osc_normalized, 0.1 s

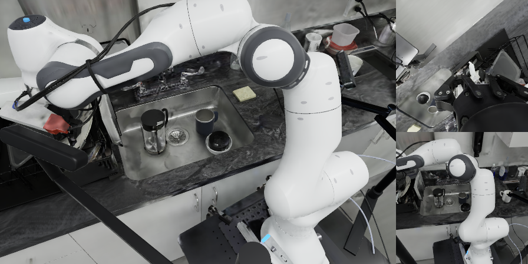R 459 490 402, 0 10 -99, 72 69 7, 44. Camera -153 403 997, 57 -32 -75, -49 -87 0

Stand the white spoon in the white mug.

[0.000, 0.000, 0.000, 0.001, -0.005, -0.002, 0.01]
